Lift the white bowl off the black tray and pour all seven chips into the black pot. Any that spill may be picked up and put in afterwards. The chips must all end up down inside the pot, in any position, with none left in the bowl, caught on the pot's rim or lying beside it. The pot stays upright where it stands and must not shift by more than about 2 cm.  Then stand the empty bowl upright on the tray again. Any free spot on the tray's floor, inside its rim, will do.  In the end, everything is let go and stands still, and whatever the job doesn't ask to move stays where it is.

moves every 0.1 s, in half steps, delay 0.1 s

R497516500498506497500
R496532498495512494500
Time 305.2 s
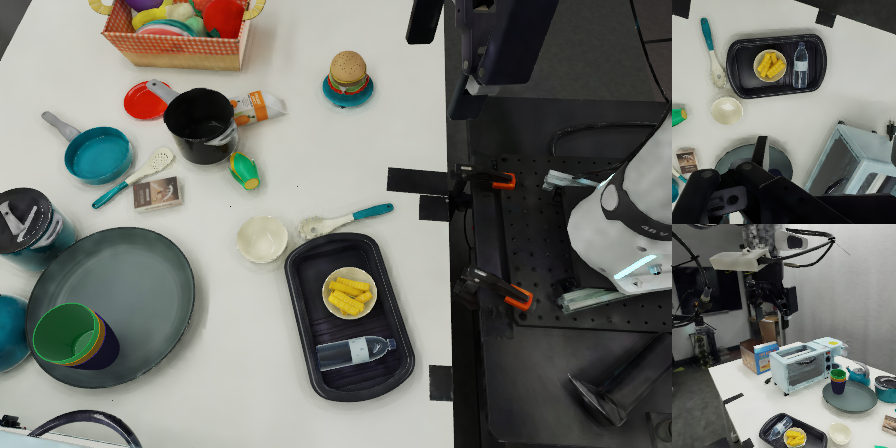C564 R518570314490597480521482404088e644514335

R492556496490520487500
R486574496488526484500
R480588498482532481500
R477596500481536479500
R481578502485532484500
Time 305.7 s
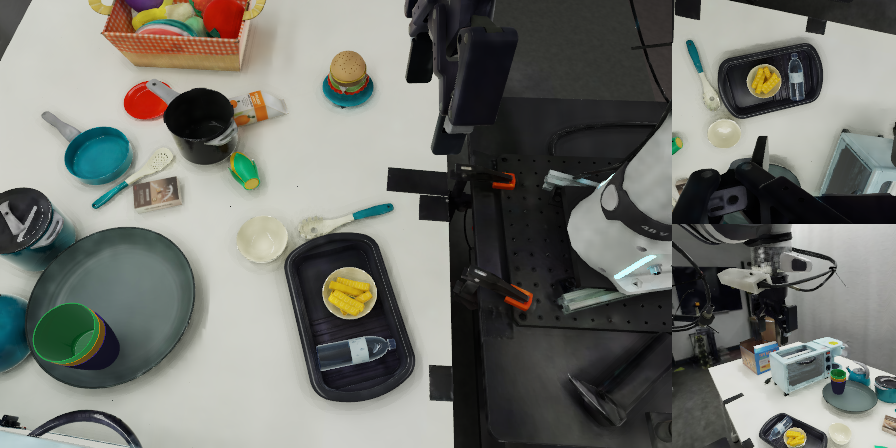C564 R518583312497597474506474404088e640512335

R481578502486532483500
R480580501485534481500
R483568501488530484500
R481576502486532483500
R481582502485536481500
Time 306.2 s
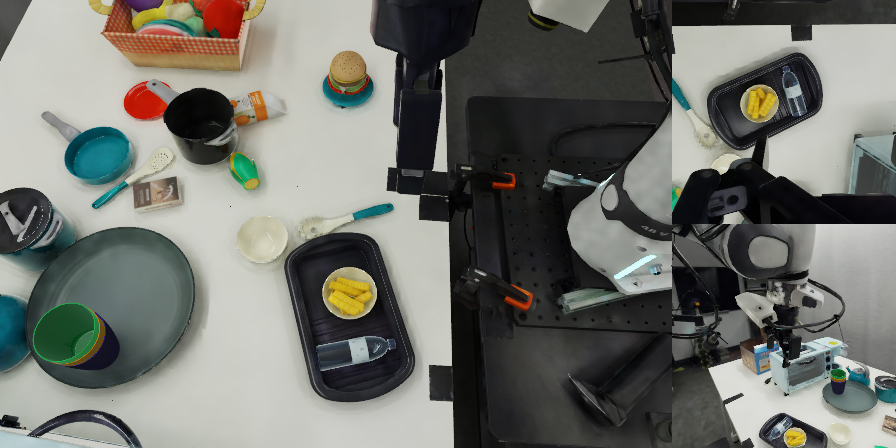C564 R516597312503594467486468406088e631508334

R481570502486532486500
R482578504486532483500
R481582505485534481500
R484572505488530484500
R482580506486532483500
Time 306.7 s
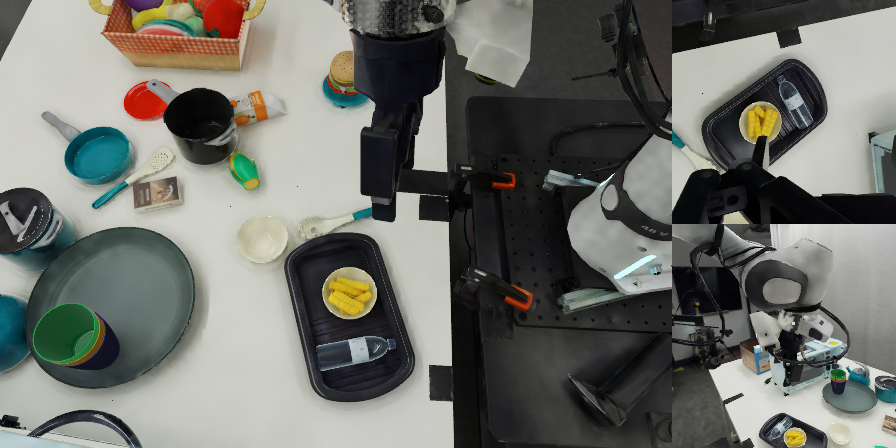C564 R514611311506590458466462414088e620505334

R481584505485536481500
R484572505486532483500
R483580508488532482500
R481586508487534480500
R482574506489530483500
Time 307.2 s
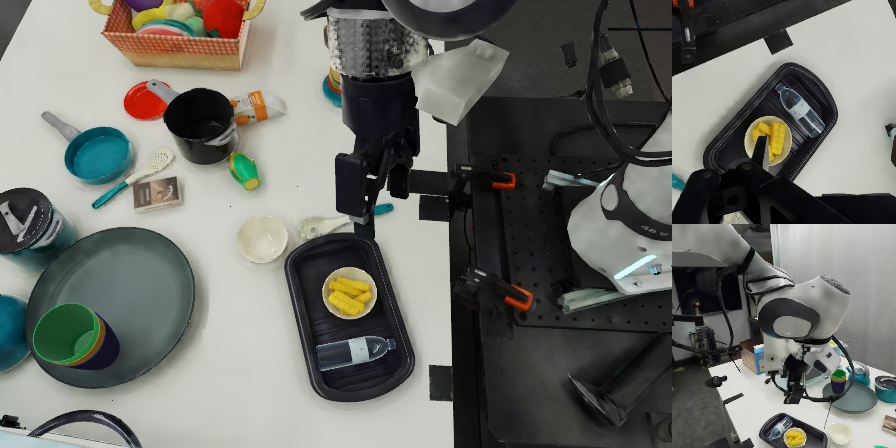C564 R512625311508586449447460425088e607503334

R483582508488532482500
R482588509487532480500
R482574509488528484500
R480582511486528483500
R476586511486530483500
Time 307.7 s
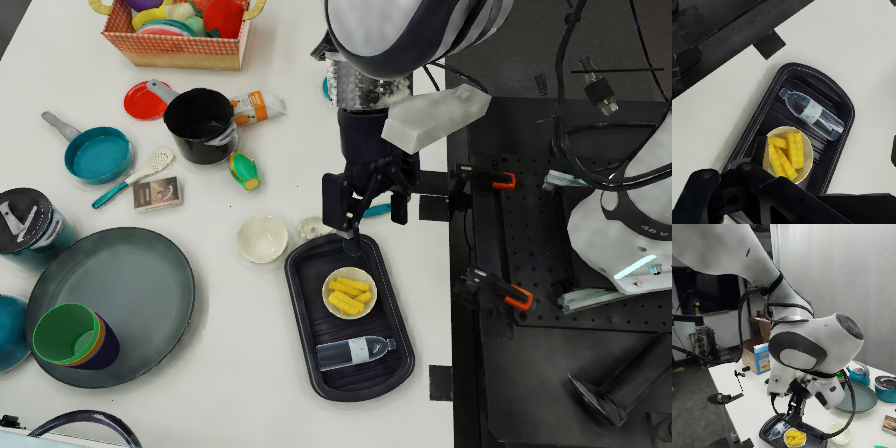C564 R512640312508580441429463440088e592504334

R473574511489526486500
R472582517488528484500
R474584518488528484500
R474576518489526486500
R478570520490522487500
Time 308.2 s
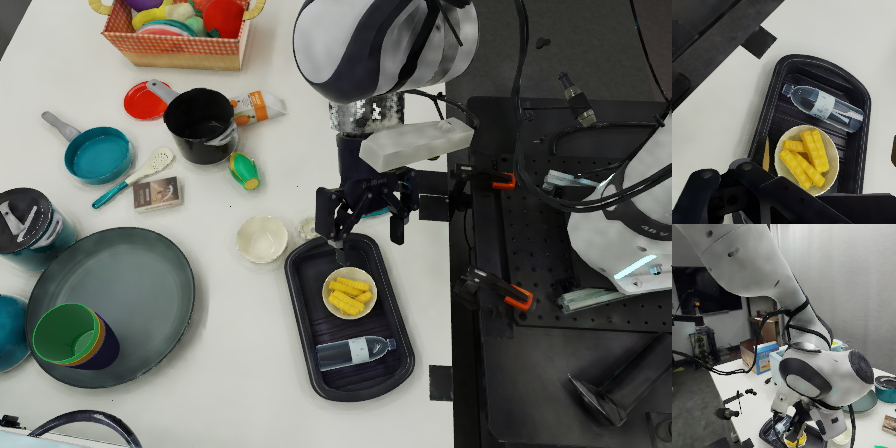C564 R510653313505575434416467457088e576508334

R478560517490520487500
R478548515490518490500
R480538513489514493500
R482524509490510497500
R483518508490508497500
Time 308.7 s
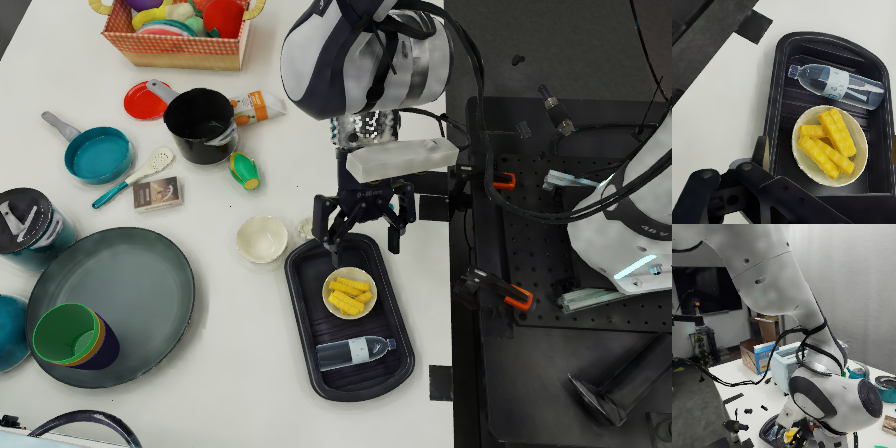C564 R510663315503573432410473466088e564513334

R484514505492508499500
R484512505492508499500
R487512506492506499500
R487514506492506499500
R487512506492506499500
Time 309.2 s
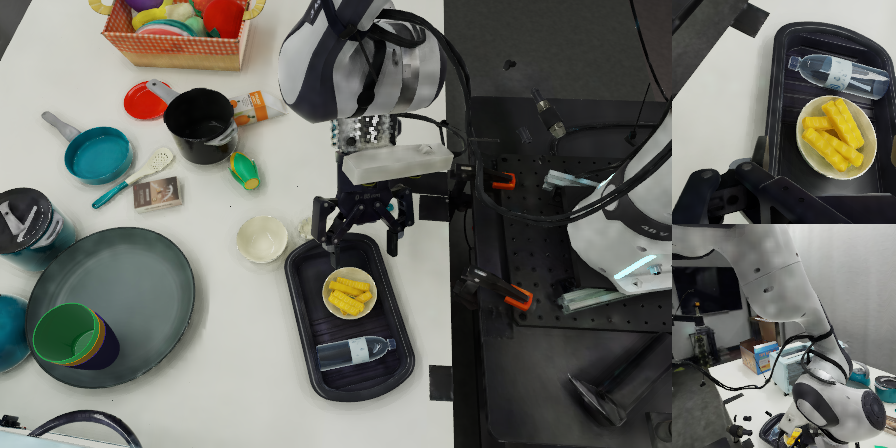C564 R509667316503572431408474470088e560516334

R487506506493504501500
R487502503493504501500
R487496503492502503500
R486494501492502503500
R487494500492502503500
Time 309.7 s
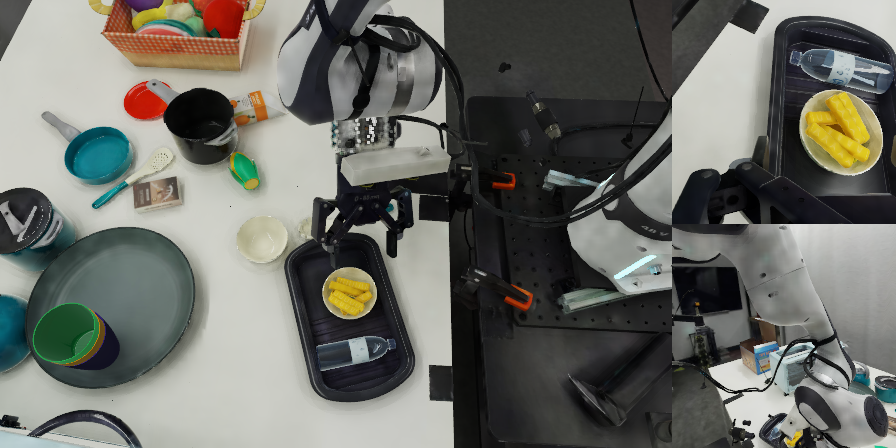C564 R509668316502571430408474471088e558517335

R490496503494502502500
R494498502
hold
hold
hold
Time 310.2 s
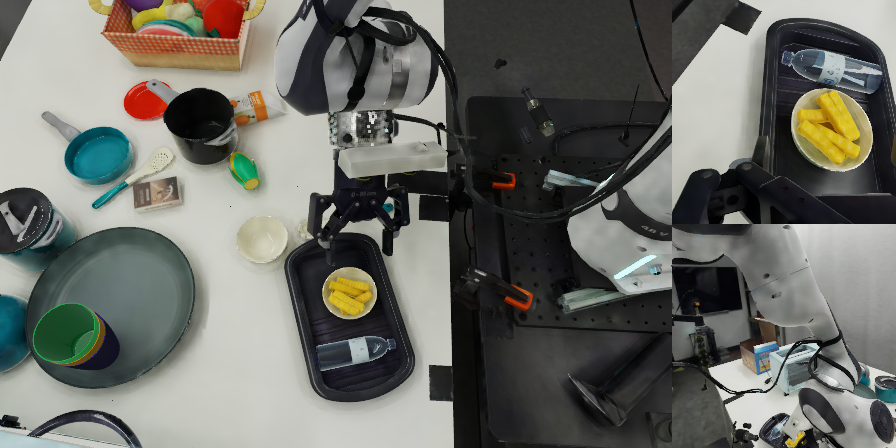C564 R507667317501569428408473473088e558518336

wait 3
R496514472
R495524453
R497526454
R498538458
R496544470507500499500
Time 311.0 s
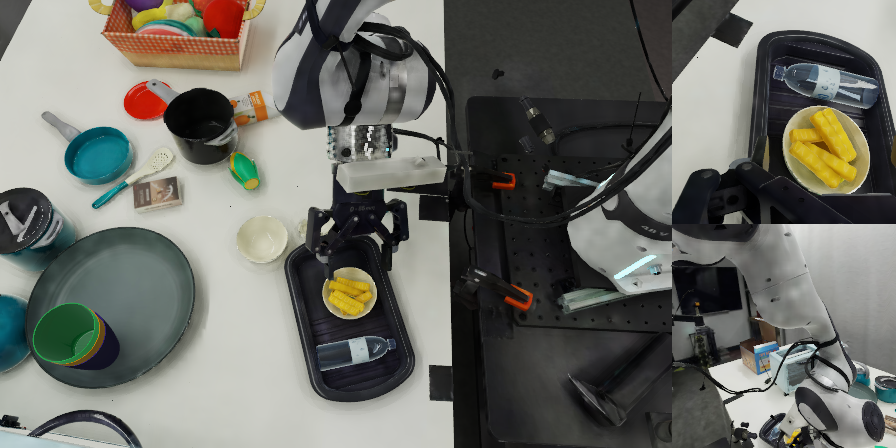C564 R507669309501567426408472474088e556519334

R495542478507500499500
R494538487507500499500
R491532492507498499500
R486526496507500499500
R483520498509500498500
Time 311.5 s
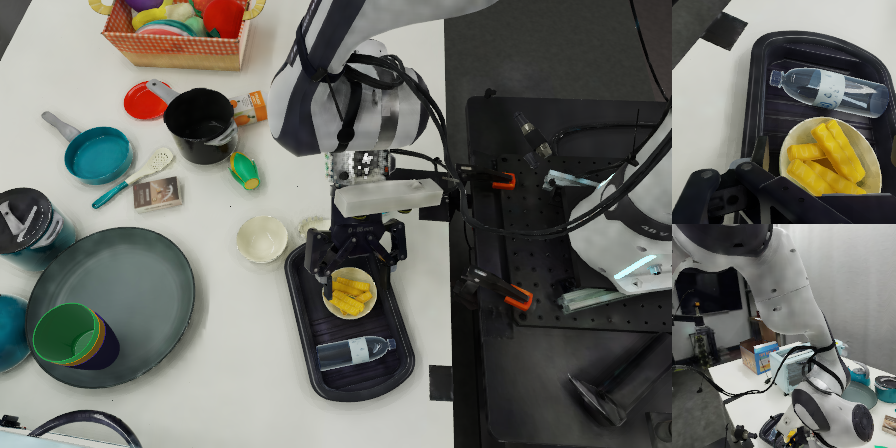C564 R506673305501567425407472474088e552522333

R483518501509508493500
R484518502509514485500
R487520503509524473500
R490522503508532465500
R492524503509536460500
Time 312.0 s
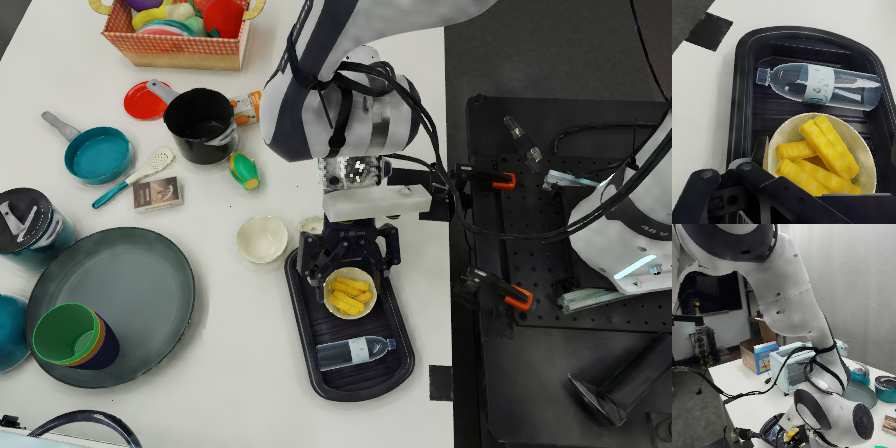C564 R503675305500567426403481482088e550523332

R495524504509538457500
R497522505509528467500
R498518507508518478500
R498514507508510488500
R499510508508506494500
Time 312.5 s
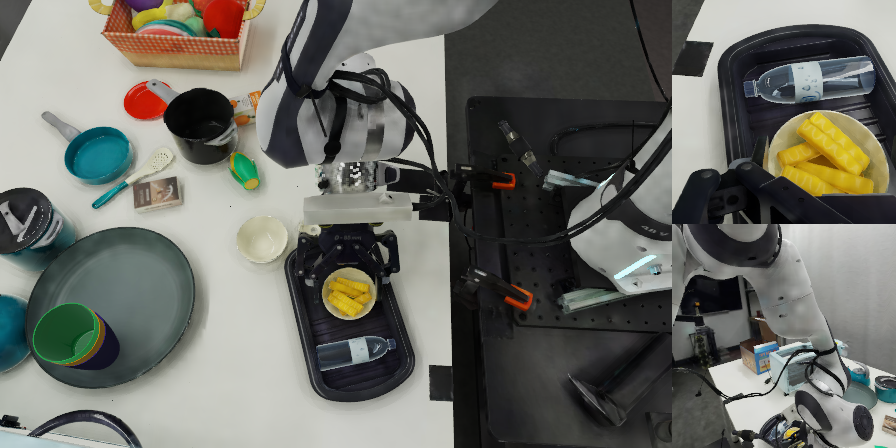C564 R503677304501567426400498497088e548525332

R499508508509504495500
R499508508508504497500
R499506506508502497500
R501504504
hold
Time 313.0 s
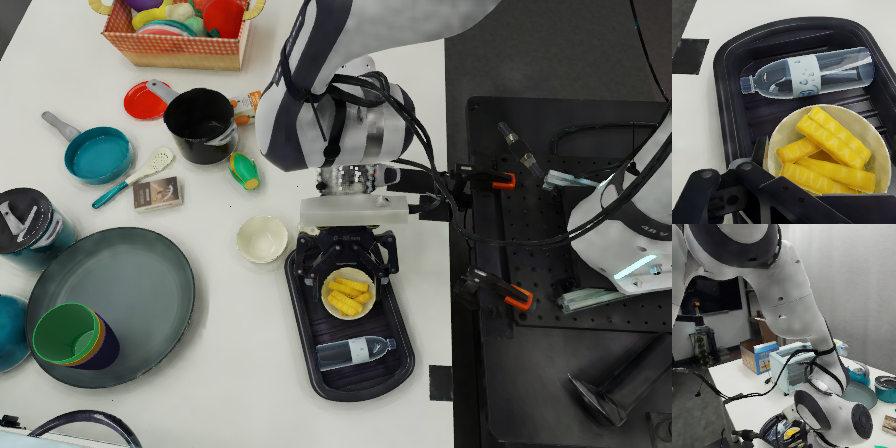C564 R502678305501569428400500499088e548525331

hold
hold
hold
hold
hold
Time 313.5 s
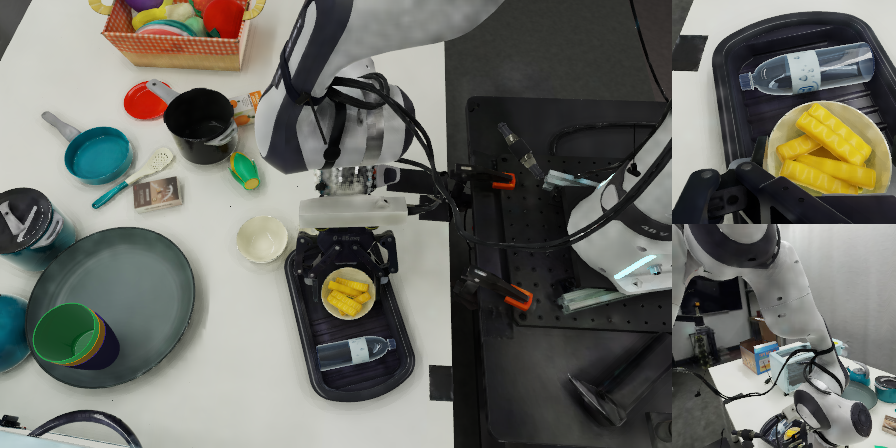C564 R502678305501570429400500499088e548525331

R502498499
R502498499
R502498499
R502498499
R502498499
R502498499
R502498499
R502498499
R502498499
R502498499
R502498499
R502496499498500501460
R502496499498500501460
R502496499498500501460
R504498499498500501460
R504498499498500501460
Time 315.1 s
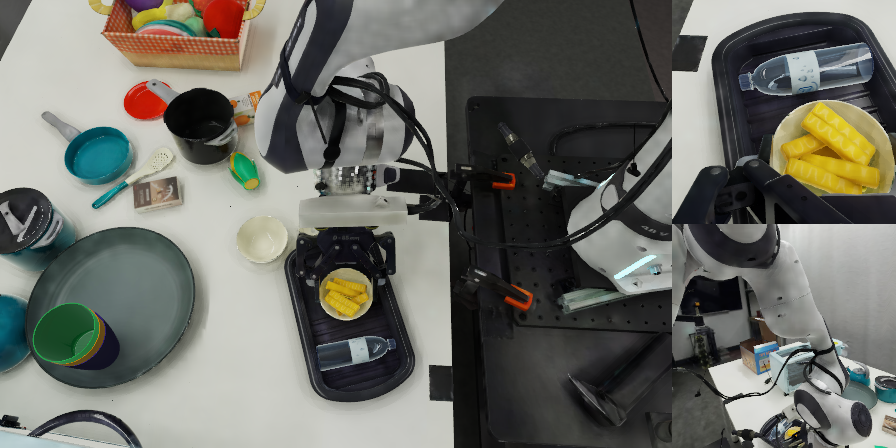C564 R502678305501570428400500499081e548525331

R502496499498500501460
R502480499
R500464500
R499436506
R500410513
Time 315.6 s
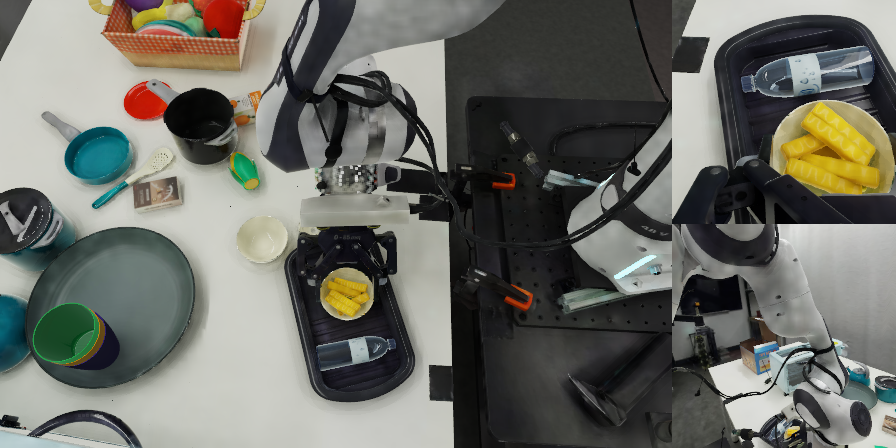C564 R502676305501570428400499498081e551523331

R490388529499506498490
R479374545499512496490
R466382563498518497490
R459394574498522497490
R467428562498516497490
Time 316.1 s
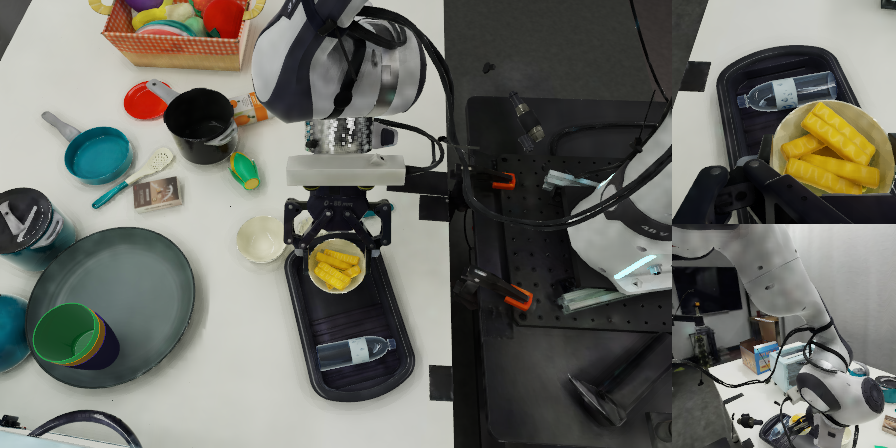C564 R497658313496570428400498504081e562515333

R479456545499510496490
R486478527499506493490
R488490517499504493490
R486492514499502493490
R481490518
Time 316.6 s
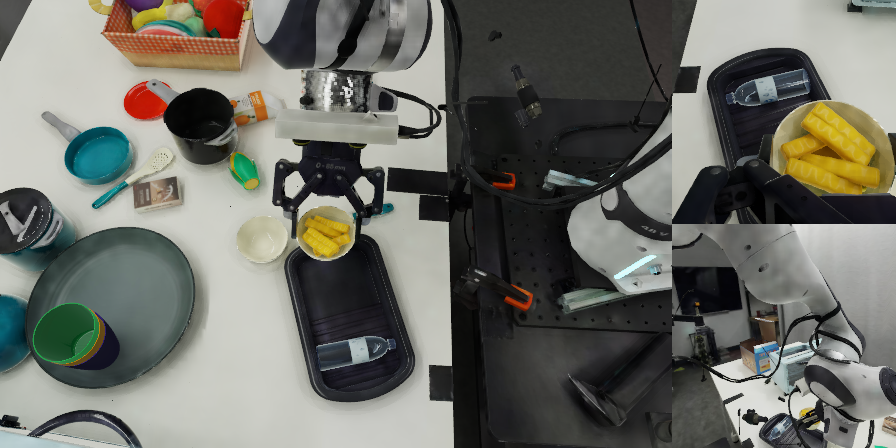C564 R495652319492570429400498509081e567512336

R482490519
R482492516
R487494513
R489498509
R491498507
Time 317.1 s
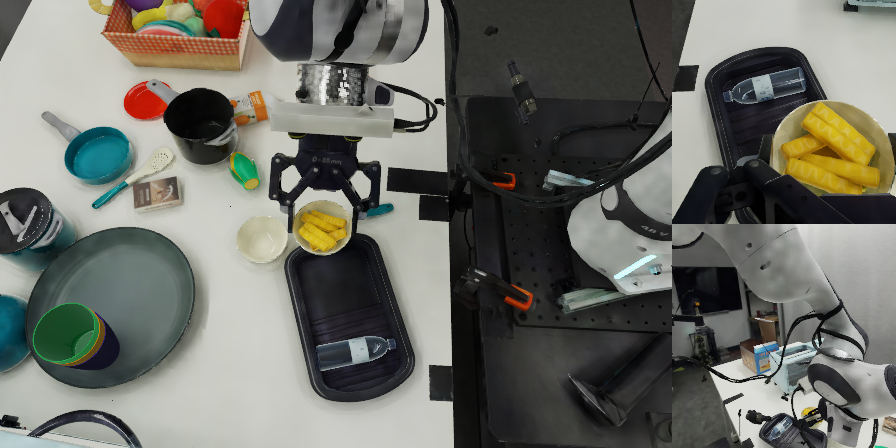C564 R494651320492570429400498509081e567512336

R491498507
R491500507
R492502506
R494506502
R497508500
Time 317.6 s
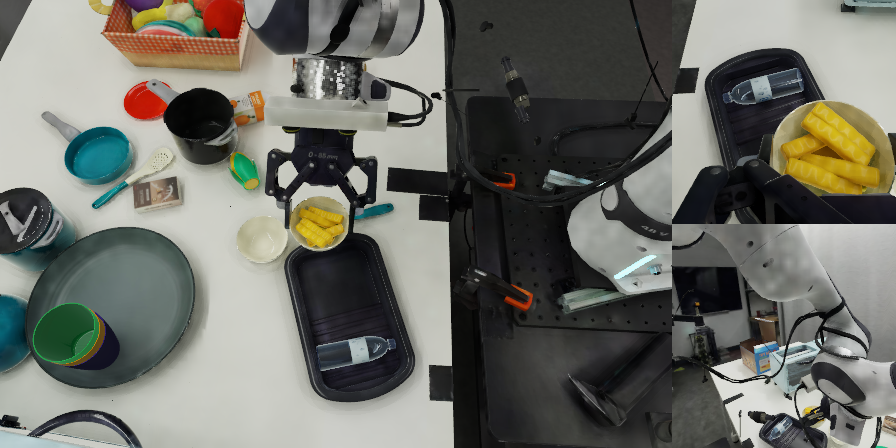C564 R493650321493569428400500509081e567512336

R499506498
R500504497
hold
hold
hold
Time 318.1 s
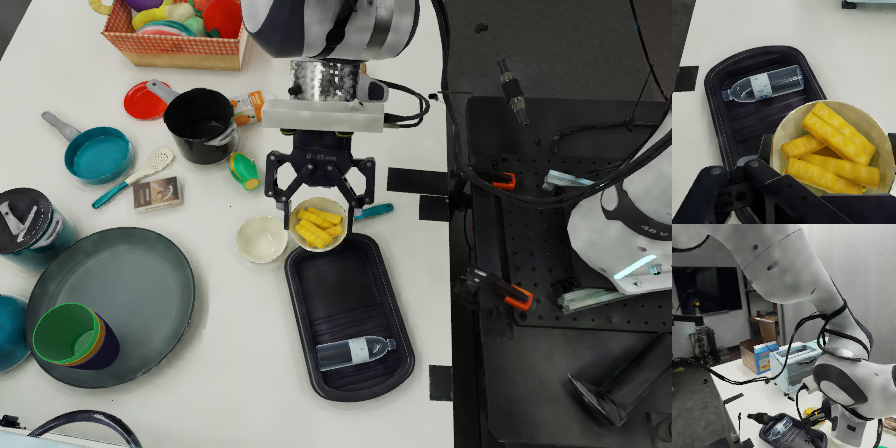C564 R492651321494569428400501509081e565513336

hold
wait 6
R488496520500504503490
R474496538
R459494561500506503490
R449496577500508500490
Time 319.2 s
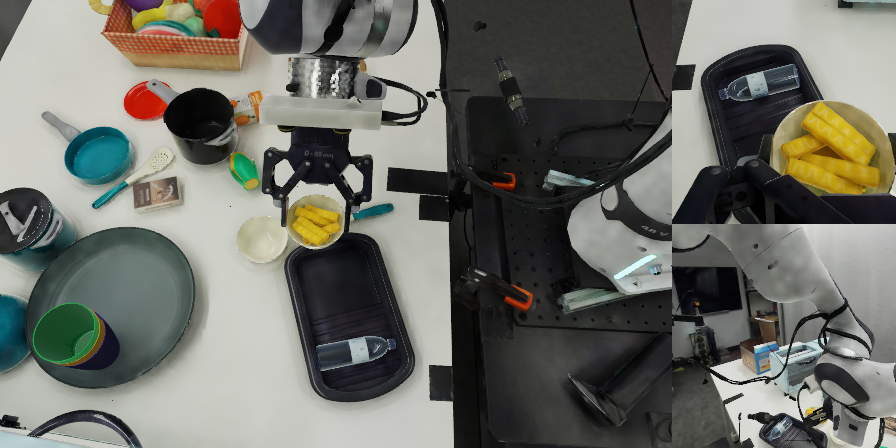C564 R490650324492570429401499511081e565513337

R453502573499506498490
R451508577498506497490
R450512578496506495490
R449514577498506494490
R445514579498506494490
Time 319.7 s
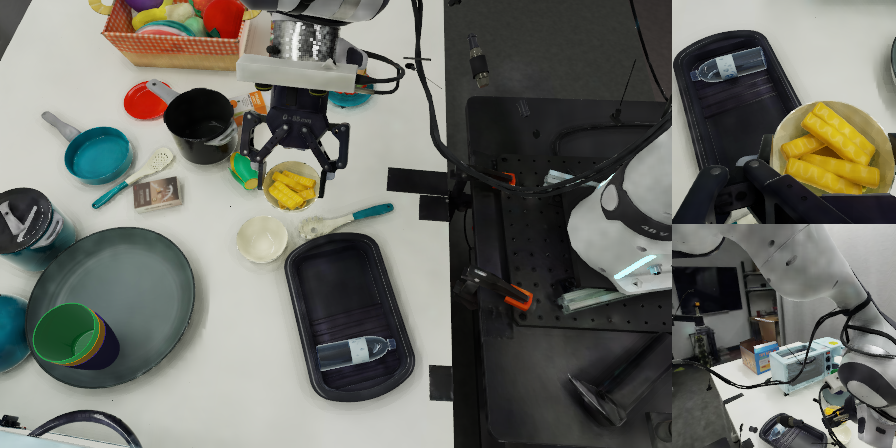C564 R481648337487570429401498515081e561516340

R443514583498506494490
R445514579498504494490
R445514582499504496490
R443516583501504494490
R445516579501504494490
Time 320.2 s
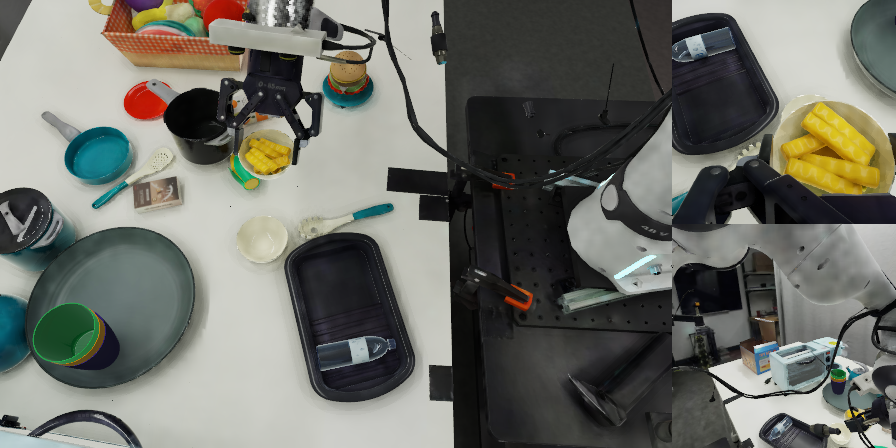C564 R471648351485570431402498519081e554521344

R444518580503504495490
R443520583507504492490
R445520579508504494490
R445522582509504493490
R443522583512502493490
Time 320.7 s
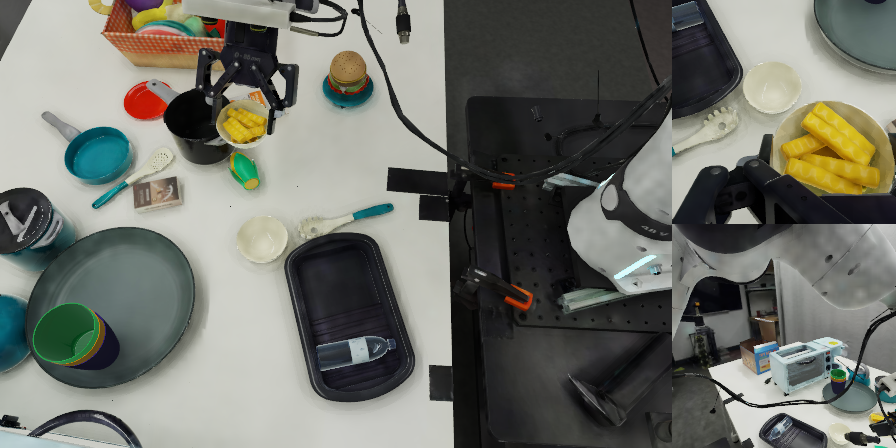C564 R462648365483574435403498523081e548527347

R447522581512502493490
R445524582514502492490
R443526583515502490490
R447526581515502490490
R443528583520500489490
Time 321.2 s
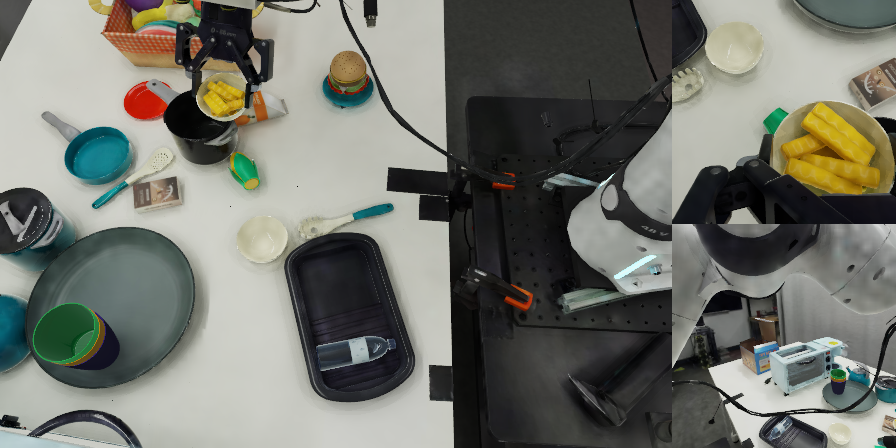C564 R452649379484581444403498525081e543534350

R443530583524500489490
R447530581524500489490
R459526558517500492490
R468530546525500490490
R474532538537500489490
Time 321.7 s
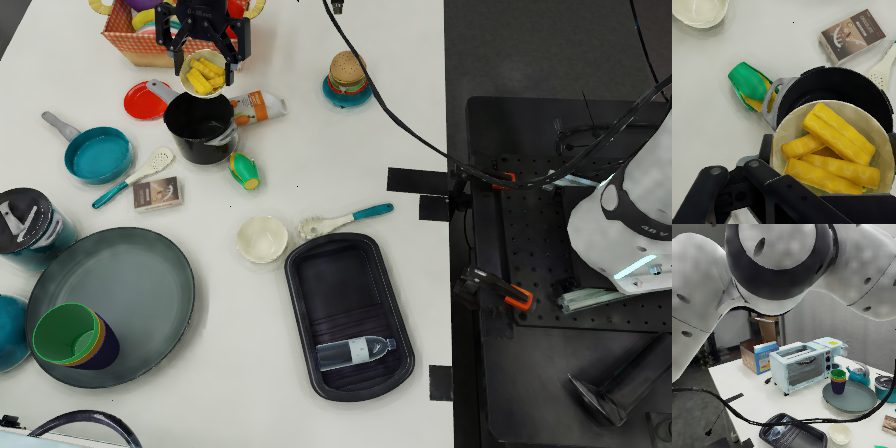C564 R445651390488588455403499524081e538541350

R480532529548500487490
R481530515553500486490
R488528504556500486490
R497528502556502486490
R505528503556502486490
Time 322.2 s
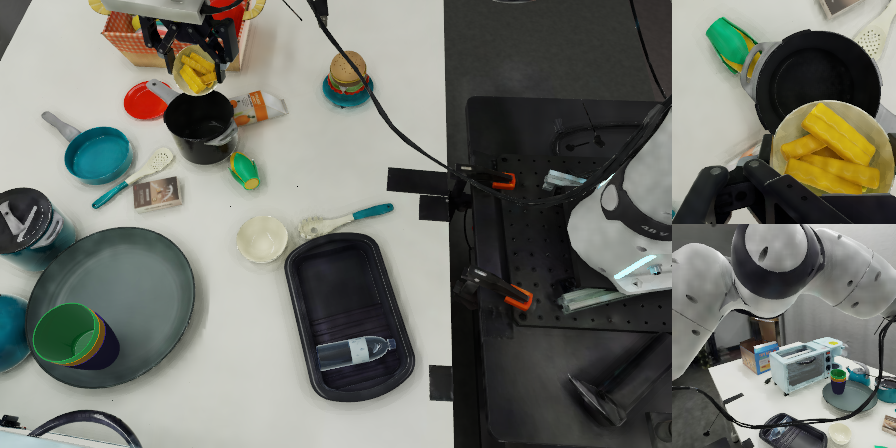C564 R441653393496599484403500524081e535542341

R509528505556502486490
R509526508554502488490
R507526509554500488490
R507524509553500489490
R506524511553500489490
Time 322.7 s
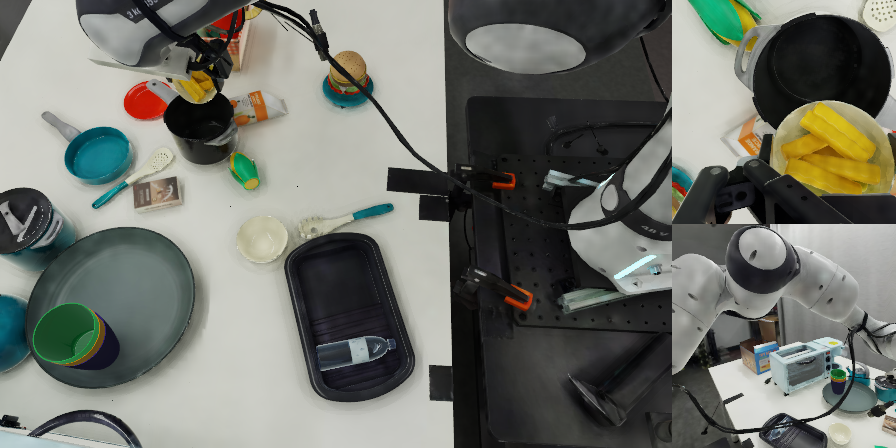C564 R442655392505598517403501525081e534543325

R505522509550500489490
R503522510550498489490
R500520510548498490490
R499518511548498490490
R497516510548498490490
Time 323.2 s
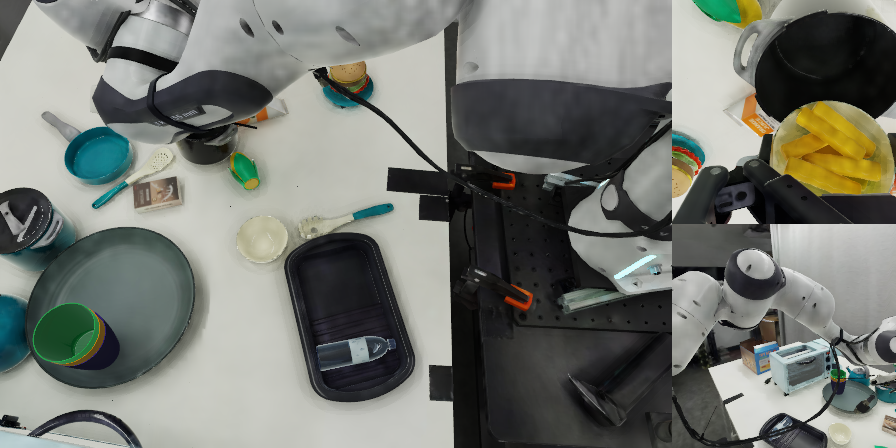C564 R443656391513589544403501526081e532550312

R496514508548498490490
R493512508547496488490
R492512506547498488490
R494508505547498485490
R494508505547500485490
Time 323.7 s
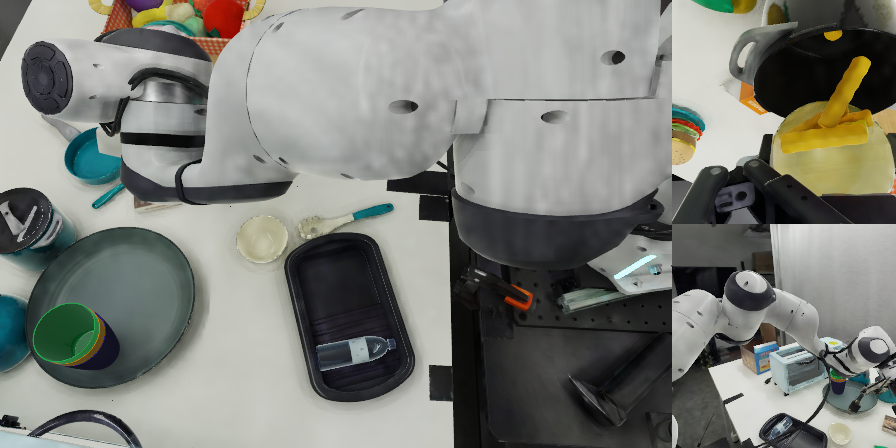C564 R443656391517573567403499525081e532560301

R494506505546498487490
R494506505543498486490
R493508508531498488490
R495510509519500492490
R496510511511500494490
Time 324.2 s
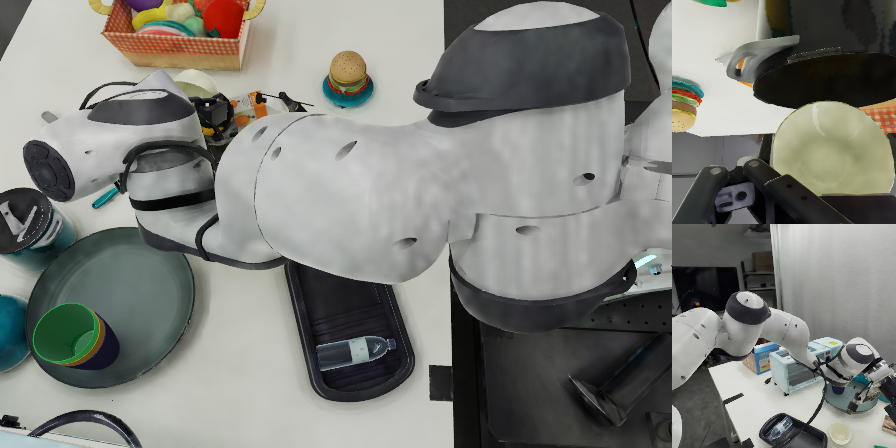C564 R442656389520555581403499524081e532571294

R497508512505500496490
R500508510
R501510507
R499512506
R499512506
